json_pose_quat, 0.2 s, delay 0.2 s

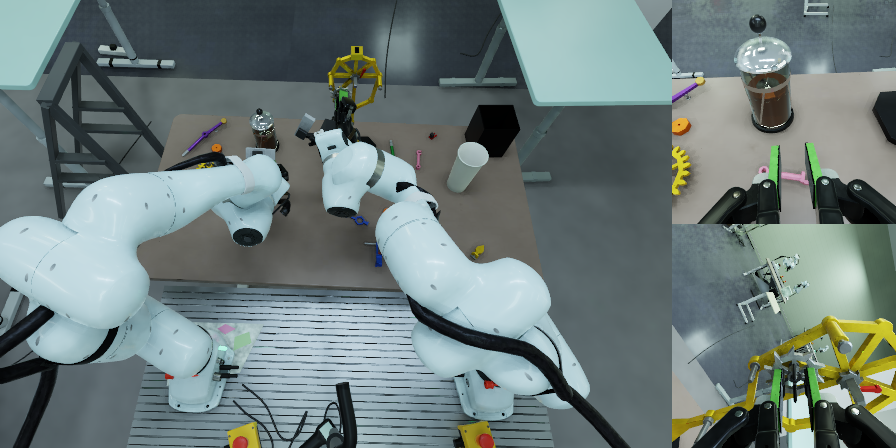R 604 24 290, 100 4 0, 2 -34 94, 24. L 521 237 109, 91 3 -41, 3 -100 0, 25. Camera -143 27 1050, 44 0 -90, 3 -100 1
{"right": {"position": [0.604, 0.024, 0.290], "rotation": [0.396, 0.572, 0.417, 0.585], "gripper": 0.024}, "left": {"position": [0.521, 0.237, 0.109], "rotation": [0.007, -0.841, -0.014, -0.541], "gripper": 0.025}}

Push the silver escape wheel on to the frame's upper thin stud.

{"right": {"position": [0.612, 0.025, 0.290], "rotation": [0.395, 0.572, 0.419, 0.584], "gripper": 0.000}, "left": {"position": [0.521, 0.236, 0.109], "gripper": 0.026}}
